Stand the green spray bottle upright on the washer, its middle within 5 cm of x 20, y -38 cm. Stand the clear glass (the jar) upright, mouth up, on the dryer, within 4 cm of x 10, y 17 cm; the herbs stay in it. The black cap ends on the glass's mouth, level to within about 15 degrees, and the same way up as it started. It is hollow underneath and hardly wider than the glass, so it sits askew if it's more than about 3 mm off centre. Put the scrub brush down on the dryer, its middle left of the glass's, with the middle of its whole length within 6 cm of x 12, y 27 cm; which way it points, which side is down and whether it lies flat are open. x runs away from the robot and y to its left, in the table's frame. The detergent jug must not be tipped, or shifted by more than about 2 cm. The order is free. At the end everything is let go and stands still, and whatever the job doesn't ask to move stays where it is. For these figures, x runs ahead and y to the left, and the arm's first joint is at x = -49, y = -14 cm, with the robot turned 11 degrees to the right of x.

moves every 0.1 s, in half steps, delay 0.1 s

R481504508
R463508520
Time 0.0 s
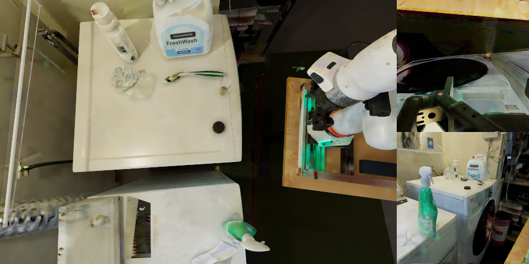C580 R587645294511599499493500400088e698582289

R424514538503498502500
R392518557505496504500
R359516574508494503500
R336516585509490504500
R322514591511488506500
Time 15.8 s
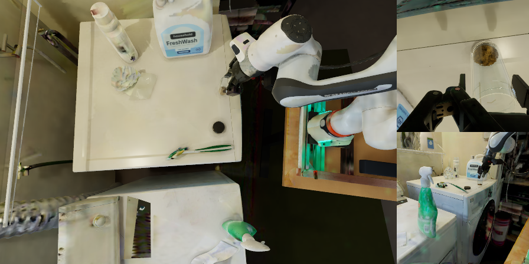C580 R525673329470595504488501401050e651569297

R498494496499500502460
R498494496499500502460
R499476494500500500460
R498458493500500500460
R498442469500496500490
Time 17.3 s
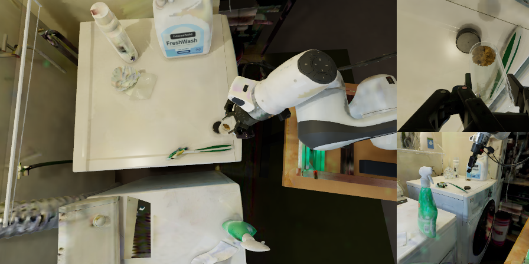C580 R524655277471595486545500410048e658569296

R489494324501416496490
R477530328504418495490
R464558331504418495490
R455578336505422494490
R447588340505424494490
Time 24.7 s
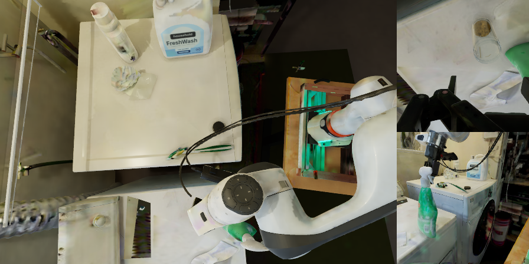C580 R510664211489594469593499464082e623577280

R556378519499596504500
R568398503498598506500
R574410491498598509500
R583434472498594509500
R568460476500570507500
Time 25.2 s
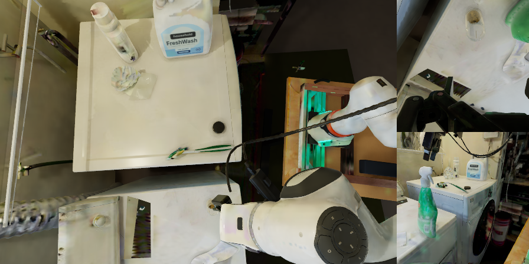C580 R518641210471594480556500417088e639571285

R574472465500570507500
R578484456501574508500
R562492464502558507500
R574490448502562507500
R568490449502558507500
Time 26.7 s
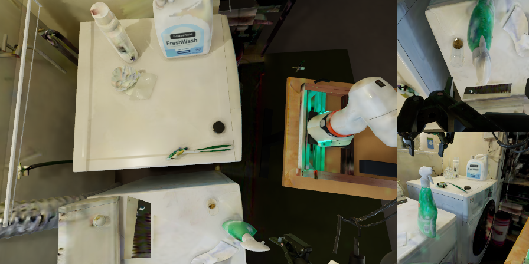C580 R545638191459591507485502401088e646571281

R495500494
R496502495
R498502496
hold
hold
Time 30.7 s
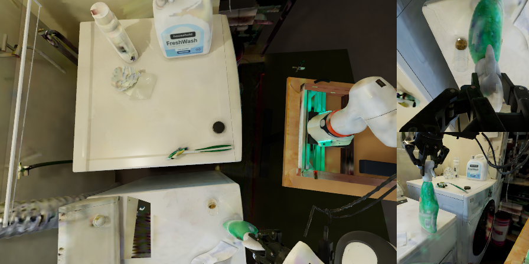C580 R538646197460591509481501402032e644571282

R538346663502492501490
R521366676500492500490
R504382678501492498490
R480396673501492498490
R461406666498492499490
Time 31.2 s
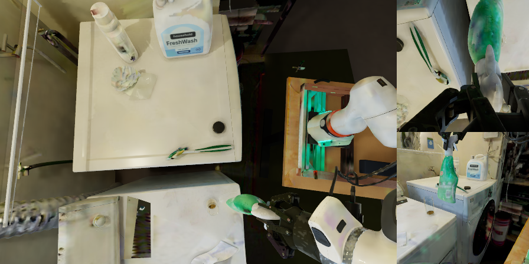C580 R538626228458590510481502402032e661569292

R445414656498490499490
R432420651497490498490
R421428646496490499490
R410428640497490500490
R404436638496488502490
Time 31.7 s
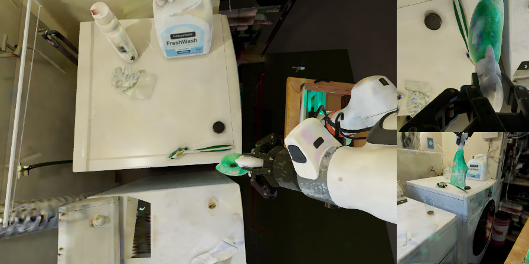C580 R527619256460591510481503402032e664570297

R398444636496488502490
R397458638496488502490
R397468640496488502490
R399476644498488503490
R402482647498490503490
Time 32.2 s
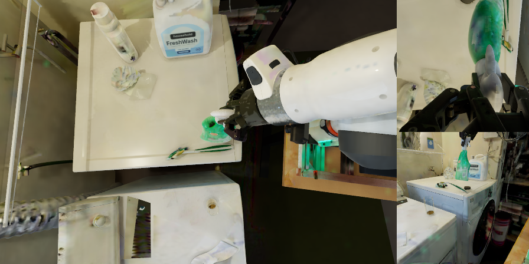C580 R511618288460591508483501401032e656569298

R404484648498490503490
R406484649500490503490
R403482650500490503490
R399482652501490506490
R396482652501488506490
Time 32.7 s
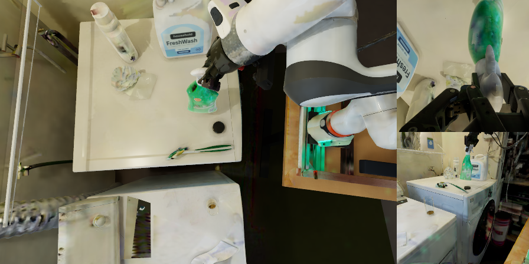C580 R498624318460592506483500401032e643570299

R393484652501488506490
R398488639504490505490
R402492624504490505490
R417500588505490504490
R430504557504488505490
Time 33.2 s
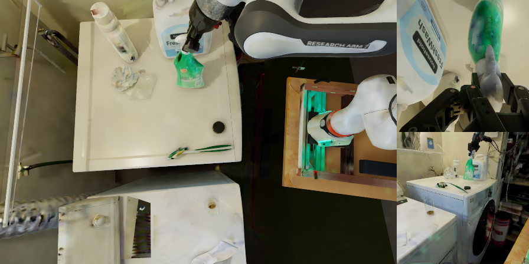C580 R487631346460592505483499401032e627574300

R445500526504488505490
R456492505504490505490
R468474493502490507490
R476472489502490504490
R478472489502490504490
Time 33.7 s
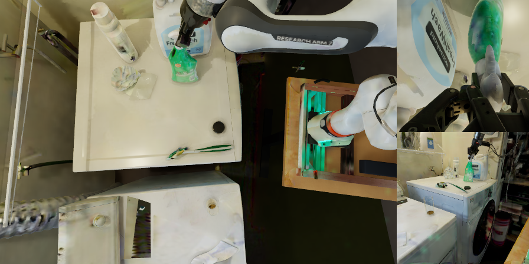C580 R483635351460592506484500401032e620577301

R478472489502490504490
R478472489502490504490
R478472489502490504490
R478472489502492504490
R483474492500494503490
R491480496
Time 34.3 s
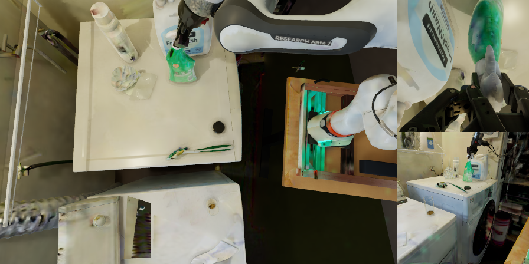C580 R480633349458591505488500401032e619578301

R500488500
R506496502
R508502503
R504504501
R504504498
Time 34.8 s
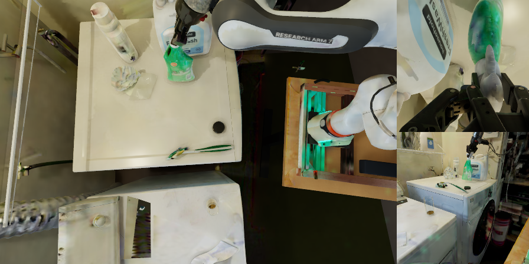C580 R480632349458591505488500401032e618578301

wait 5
R503506500
R503512500
R503512500
R501516498
R500518500
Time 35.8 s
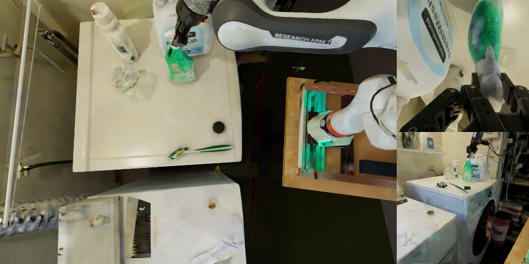C580 R480633349459591505488500401032e618578301

R497520500
R497520500
R494516501
R494516501
R496520499
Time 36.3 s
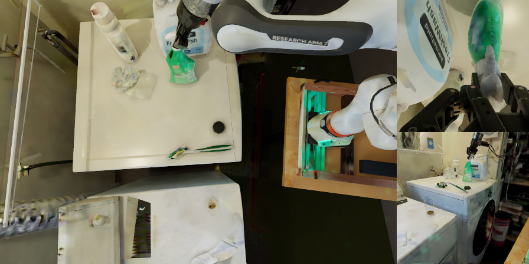C580 R480635349460591504488499401032e618578301

R496520499
R498520499
R498520499
R498520499
R498520499
R498520499
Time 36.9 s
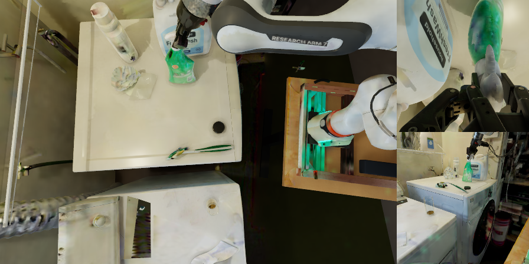C580 R480635349459591505488500401032e618578301

R501520498
R502518497
R500500500
R500500500500500500490
hold
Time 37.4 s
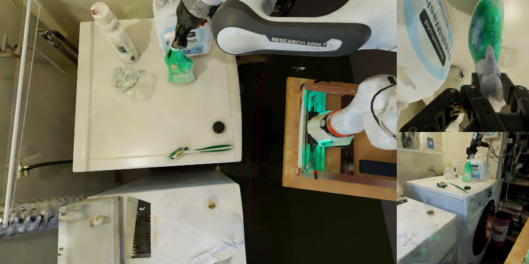C580 R479636350458590505488500401032e618578301

hold
R500500500500500500535
R500500500500500500535
R500500500500500500535
R502498501500500500526
R506478502500500500516
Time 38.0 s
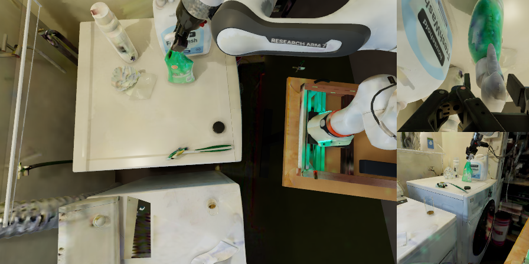C580 R479636349457590505488500401060e619578301

R510456503500500500506
R520430503
R530410500
R559418494499500494504
R586430489500500493500
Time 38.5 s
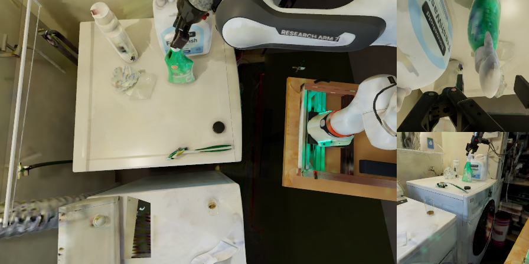C580 R481626349455589504489499401067e623576301

R609468474500500493508
R628502456499500492505
R626548422498498489509
R615580396497496490505
R594606375499494492510
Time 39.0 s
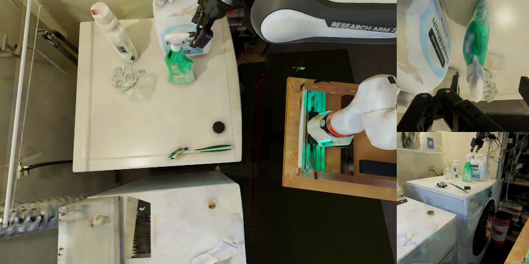C580 R498625342459591503493500400081e637571301

R578622366499492492505
R571630366499492492506
R569630372500492493500
R570626377502494491500
R573622380502494491500
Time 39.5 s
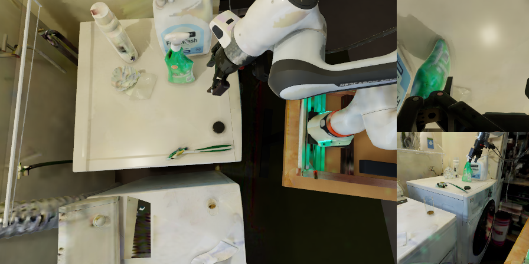C580 R509650316465594499501500400088e648569299

R570618380500496493500
R570614380501496496500
R558612393501498496500
R546610405
R523596440501502498500
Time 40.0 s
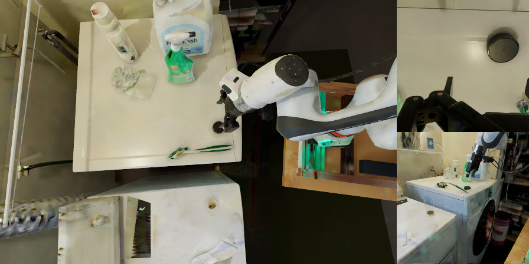C580 R519671294469595497507499400088e650569297

R501586468
R486566492
R479552502
R480530503
R483516502
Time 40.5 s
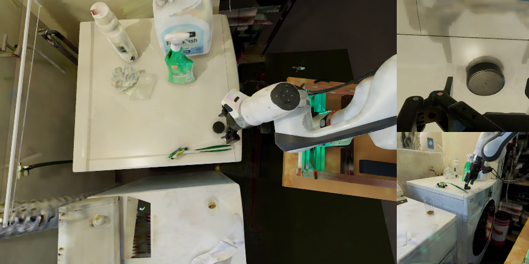C580 R521685288469595497508500400088e645570295

R486504502
R487498500
R489496502
R489498502
R489498502
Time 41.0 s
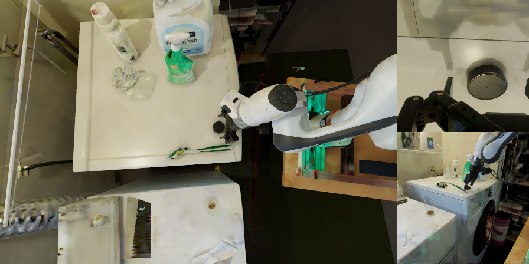C580 R520687288469595497507500400088e643570295

R492500501
R493502502
R498502503
hold
hold
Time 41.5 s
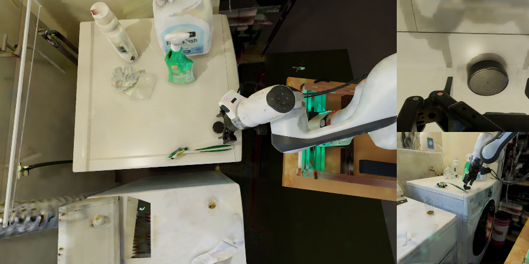C580 R519687288468595498506500400088e642570295

hold
R503498500
R503498500
hold
hold
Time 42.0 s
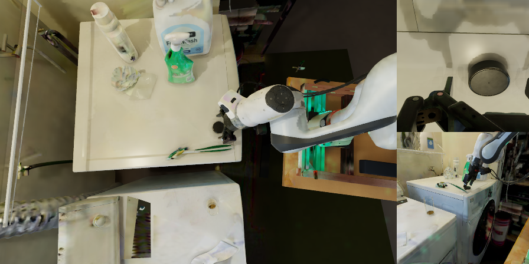C580 R519687288469595498506500400088e641570295

hold
R503498500500500500460
R503498500500500500460
R503498500500500500460
R503498500500500500460
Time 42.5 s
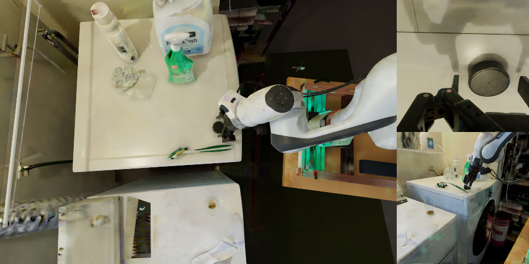C580 R519687288469595498506500400069e641570295

R503498500500500500460
R503498500500500500460
R503498500500500500460
R503498500500500500460
R501476498500500500460
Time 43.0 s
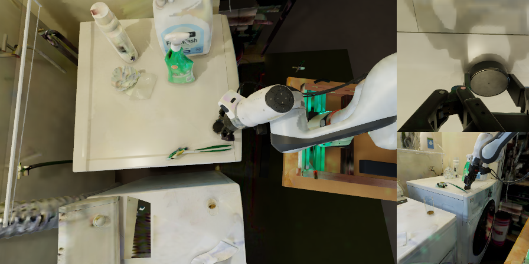C580 R519687288469595498506500400050e642570295

R502456497
R499418482500498500490
R501388466501496498490
R499382432501494498490
R496386405502494497490
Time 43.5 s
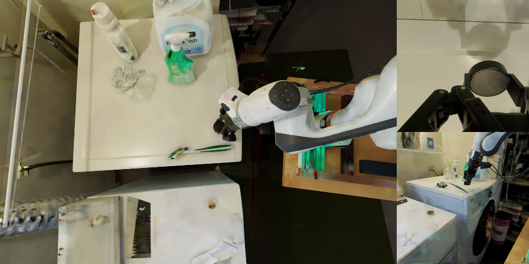C580 R519673285471596498507501400050e647569295

R492422367502492494490
R486456345503490492490
R480494327504488491490
R470522320506488489490
R460540317506488489490
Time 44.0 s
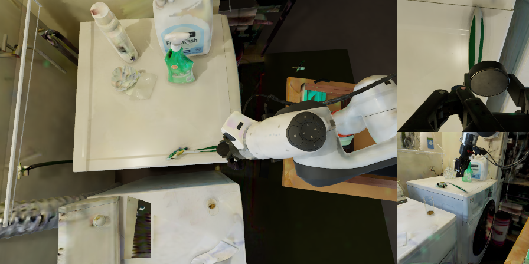C580 R520661257474596498514502401050e647570292

R451548316506488489490
R445550314506490489490
R443550312506490489490
R444552325503492490490
R447556338502494491490
